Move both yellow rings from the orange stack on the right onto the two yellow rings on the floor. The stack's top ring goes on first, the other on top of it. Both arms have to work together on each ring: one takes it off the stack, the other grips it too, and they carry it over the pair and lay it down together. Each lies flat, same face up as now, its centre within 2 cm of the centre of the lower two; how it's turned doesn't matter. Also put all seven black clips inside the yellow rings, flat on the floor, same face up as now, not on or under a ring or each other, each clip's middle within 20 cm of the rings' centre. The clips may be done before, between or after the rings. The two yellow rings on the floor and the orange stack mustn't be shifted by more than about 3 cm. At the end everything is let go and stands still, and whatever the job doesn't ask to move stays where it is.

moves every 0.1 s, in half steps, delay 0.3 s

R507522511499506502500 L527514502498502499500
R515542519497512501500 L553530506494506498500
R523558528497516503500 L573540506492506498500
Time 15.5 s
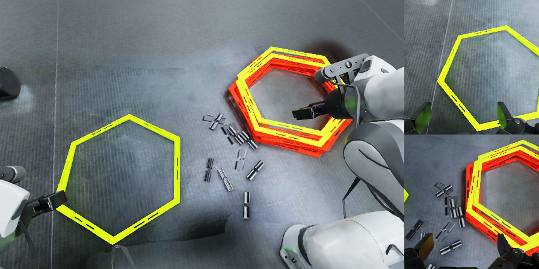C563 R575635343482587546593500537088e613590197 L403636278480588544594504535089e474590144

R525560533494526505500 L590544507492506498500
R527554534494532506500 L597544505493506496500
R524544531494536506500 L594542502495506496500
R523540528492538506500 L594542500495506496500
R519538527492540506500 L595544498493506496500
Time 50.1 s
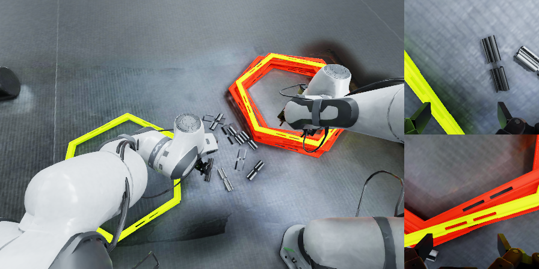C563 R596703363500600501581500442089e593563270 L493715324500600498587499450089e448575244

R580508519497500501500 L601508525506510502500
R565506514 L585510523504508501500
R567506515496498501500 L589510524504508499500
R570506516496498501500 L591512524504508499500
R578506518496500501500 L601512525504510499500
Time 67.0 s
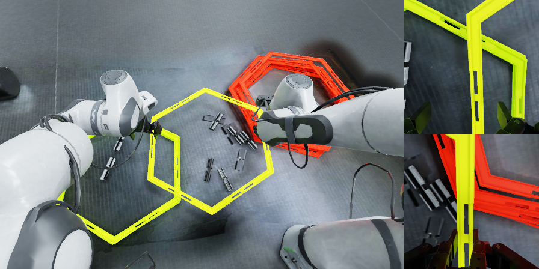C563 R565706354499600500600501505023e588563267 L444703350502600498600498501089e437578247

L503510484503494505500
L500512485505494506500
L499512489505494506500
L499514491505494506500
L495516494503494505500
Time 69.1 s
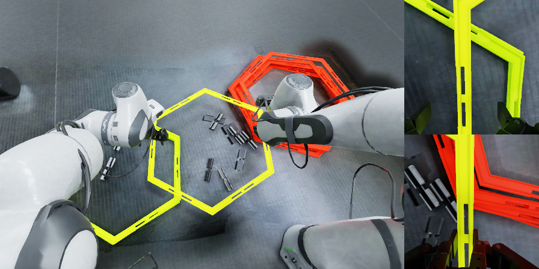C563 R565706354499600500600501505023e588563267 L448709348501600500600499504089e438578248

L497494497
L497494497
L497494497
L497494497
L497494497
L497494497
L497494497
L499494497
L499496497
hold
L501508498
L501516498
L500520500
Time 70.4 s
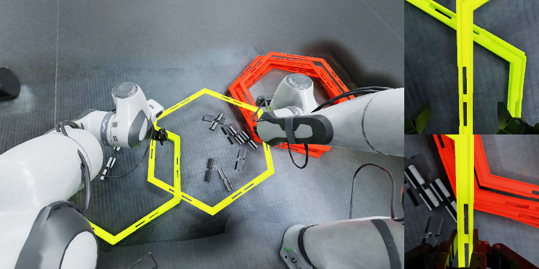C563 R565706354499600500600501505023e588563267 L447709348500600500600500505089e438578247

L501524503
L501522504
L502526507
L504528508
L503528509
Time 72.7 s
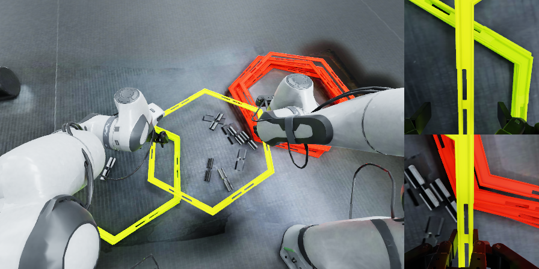C563 R565706354499600500600501505023e588563267 L447714348500600500600500505089e438580250

hold
L501500498497500501460
R500498500 L501498496497500501460
L501500496497500501460
L499500496497500501460
L499500496498500499460
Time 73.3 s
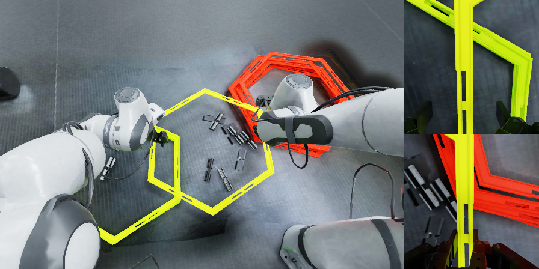C563 R565706354499600500600501505024e588563267 L447714348500600501600500505076e438580250

R500500500 L497500495498500499460
L497500495498500499460
L497500495498500499465
R478502495 L480500492498500499475
R459502489 L461498486498500499477
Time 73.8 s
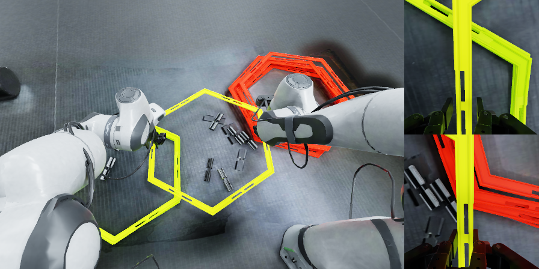C563 R565706354499600500600501505024e588563267 L447714348500600501600500505026e438580250

R430506482 L431498478498500499477
R409508476 L410496472498500499477
R400510473 L401496467
R398514472 L399492462
R399518475 L401488461
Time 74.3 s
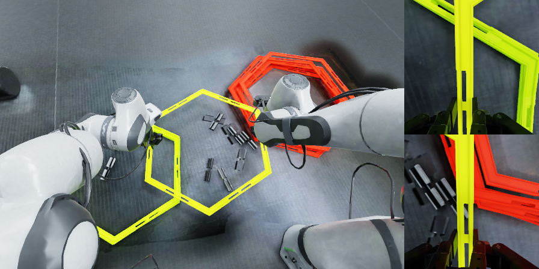C563 R559705353499600500600501505024e587563267 L441715347499600500600501504024e436580250

R401520475 L401486461
R426520483 L429484467
R428520484 L429484467
R424522482 L426484468
R412522479 L415484465
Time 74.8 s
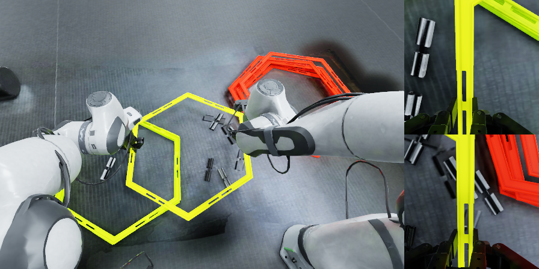C563 R541705348499600500600501505024e584563268 L423715343499600498600501504024e431580248

R430522482 L432484470
R428522484 L428484469
R426524483 L427484471504498495490
R416526482 L418482468506498495490
R433524485 L435482473506500495490
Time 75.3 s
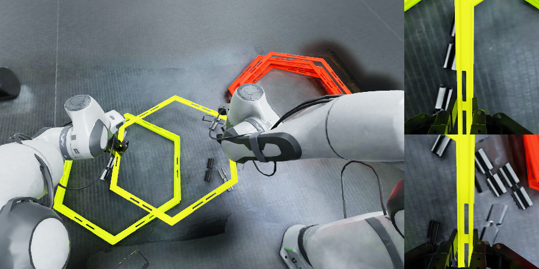C563 R527706344498600500600502505024e581564270 L409715339498600498600502504024e427579245

R430526484 L431482474505500497490
R426528483 L428480475505500497490
R416528482 L418480474506500495490
R433528485 L435480480506502495490
R430528482500502494490 L433482481506502495490
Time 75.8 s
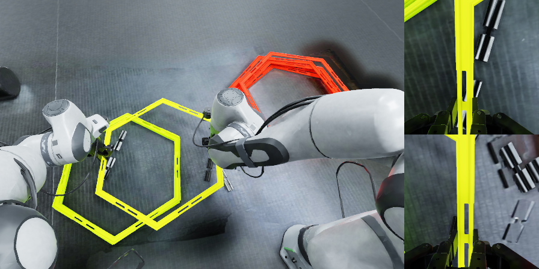C563 R513707341497600500600503506024e578566274 L395715335498600498600502505024e424579243

R428530482498502493490 L430482482504502495490
R417532478498504493490 L420482481504502495490
R434530483498502493490 L437484487504502495490
R430534482497502495490 L433490485504502495490
R428536482498502493490 L431494485502502494490
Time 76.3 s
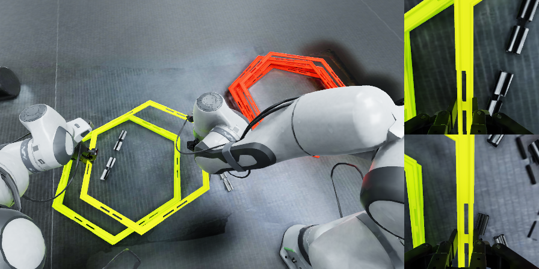C563 R499707337497600501600503506024e573568278 L381714330498600499600502506024e420579242

R417538478500502494490 L421496484502502494490
R435536482500502494490 L437496488502502492490
R436548482500502494490 L439506487502502492490
R443554486500502494490 L446514491502502492490
R445560487500502494490 L450518493502502492490
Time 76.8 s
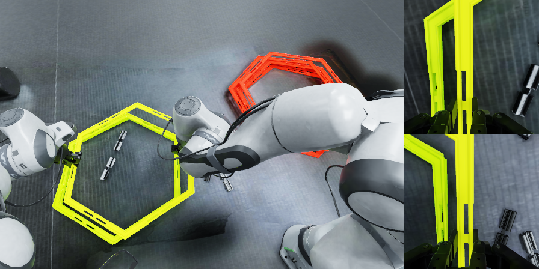C563 R485708334497600500600503506023e567571283 L366713326497600499600503506024e416581241

R451560489500502494490 L455518496502502492490
R466552494500502494490 L471512499504502493490
R480554496500502494490 L484512503504502493490
R490554499502504494490 L494514506504502495490
R494554498502504494490 L497514510504502495490
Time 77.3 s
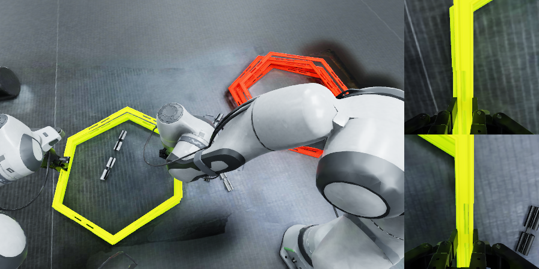C563 R475712331497600500600503507023e562575287 L356717323498600498600503506024e411584241

R494554498502504494490 L497516510506502495490
R492552498 L497514510506502495490
R492550498 L497512510505502497490
R494550498 L497512510505502497490
R494550500 L497512510505502497490
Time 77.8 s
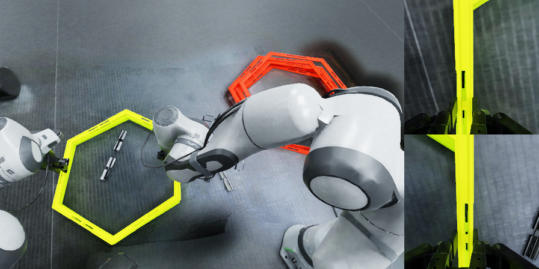C563 R474717331499600499600501507023e559578290 L356721323499600497600501506024e409586243

R494544500 L497506510505502497490
R494540498 L498502508505502497490
R494534498 L498500508505502497490
R492532498 L498498508505502497490
R492530498 L498498508505502497490
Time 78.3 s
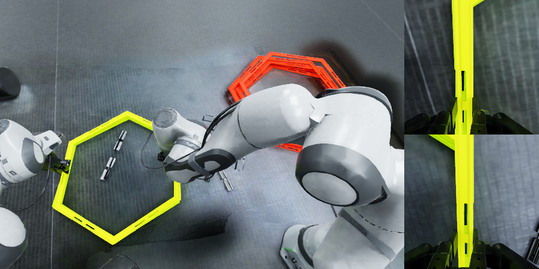C563 R474720331500600498600500506023e557580291 L356724323499600497600501506024e408587244

R492530498 L498498508505502497490
R492530498 L498498508505502497490
R492530498 L498498508505502497490
R494528498 L498500508505502497490
R496522499 L500500506
R498512499 L503500505
L503498503
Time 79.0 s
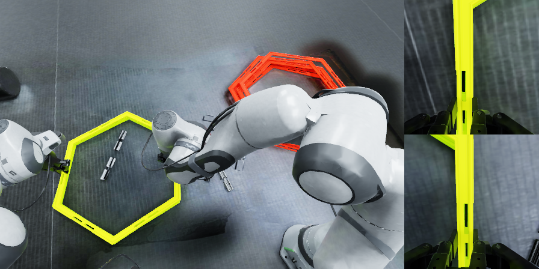C563 R473722331500600500600500506023e557581292 L355724323499600498600501505024e408587244

R499496502 L505498504
R499496502 L504498501
R499496502 L504498501
R499488502499500502540 L504494501503500499540
R499480502499500502540 L504490501503500499540
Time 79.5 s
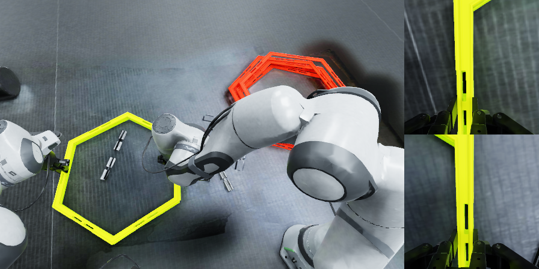C563 R473724330500600500600500505023e555582293 L355724324500600499600500505024e408588244

R517458505499504502540 L504478499501500498540
R537436508500508500540 L505468497500500500540
R568436509500514500540 L506452494498500499540
R596440507498516499535 L511436487498500499537
R619452502498518499526 L512426483497502497527
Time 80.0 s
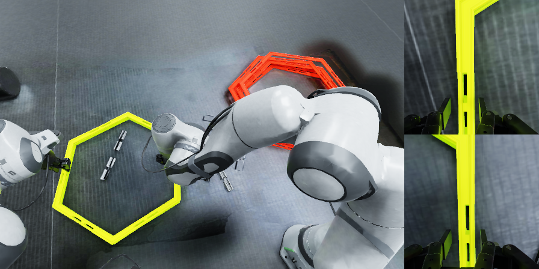C563 R473723332500600501600500504053e557581292 L354723325499600501600501505052e408587243

R604464495496514499516 L513436479497502497518
R604474495497512501507 L511432472497502497509
R602480494499512502500 L509432465
R609486499499512504500 L510426461
R594486496499508504500 L512438462494500498500
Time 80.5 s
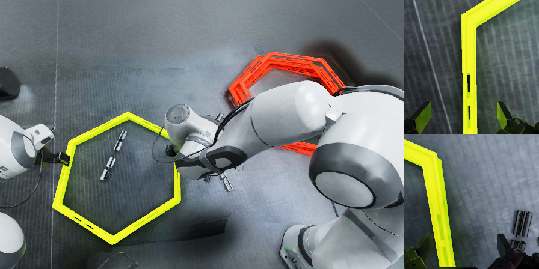C563 R487718336501600501600499493088e563576289 L353713327499600502600501505089e411584241

R591498497499508504500 L510434455494500498500
R590510499499510504500 L510430449
R590520499499512504500 L509428444
R573528496499508504500 L504422432
R552528493499506504500 L504424428
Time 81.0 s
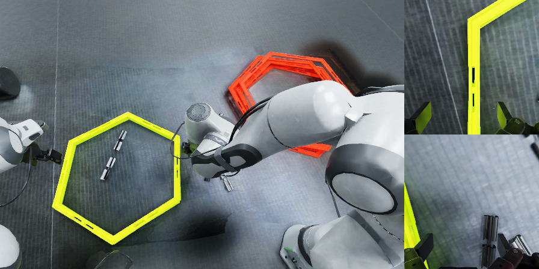C563 R501720338501600501599499484088e568573287 L351702324499600502600501505089e414579236

R530526491 L506432428
R518518491 L511452438
R511514493 L514462443
R510508495 L514470448
R510504495 L514472450
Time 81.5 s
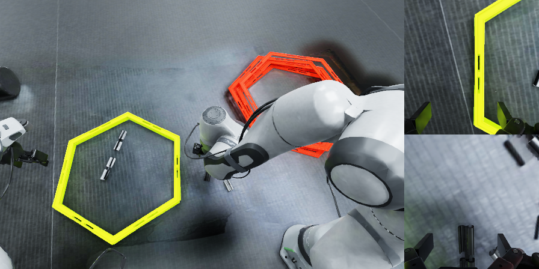C563 R510726338501600500598499479088e569573288 L348690318499600502600501505089e417575231

R509502497 L513472452
R508502496 L512474454
R508502496 L514476456
R508502496 L514478456
R508500496 L513480458
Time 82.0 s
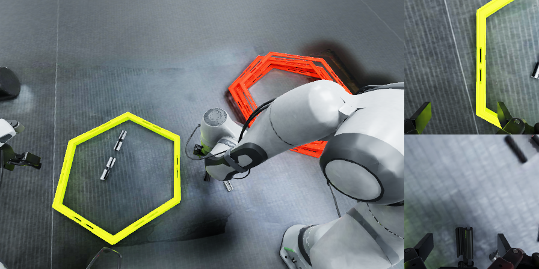C563 R510728338500600499598500479088e568574290 L347686314499600502600501505089e419573228

R508500496 L513480458
R508498496 L514484462
R507498498 L515490465
R507496498 L517492467
R507496498 L518494468
